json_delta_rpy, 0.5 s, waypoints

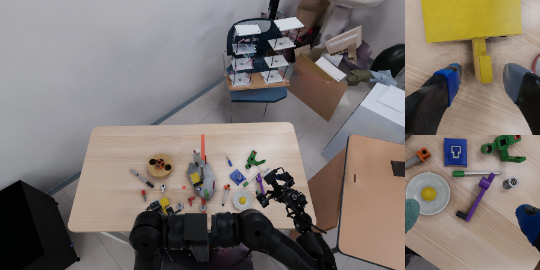R 220 -276 222, 59 25 -77, 57 -81 17, 93. L 162 182 20, 53 8 -84, 41 -90 17, 37. Camera -131 -18 1224, 52 1 -86, -2 -100 -2

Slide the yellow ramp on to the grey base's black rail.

{"right": {"position": {"x": 0.1, "y": 0.2, "z": 0.3}, "rotation": {"roll": 0.0, "pitch": 0.0, "yaw": 0.1}}, "left": {"position": {"x": 2.3, "y": -0.1, "z": -1.5}, "rotation": {"roll": -0.6, "pitch": -0.3, "yaw": 0.2}, "grip": 0.00}}
